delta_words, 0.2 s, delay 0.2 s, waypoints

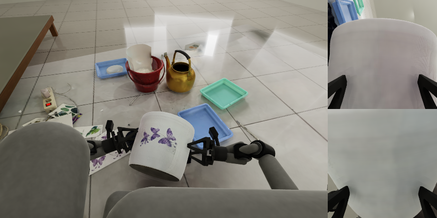R 117 585 329, -97 14 18, 16 98 11, 90. L -111 586 398, 91 -2 42, 6 -98 -17, 90. Base. Camera 745, 1 72 69, 100 -2 0

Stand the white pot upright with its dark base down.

R up 20 away 15 tipaway 11 ccw 5 tipright 4 close 1 L left 5 up 20 away 5 tipaway 11 cw 8 close 1 B500500500
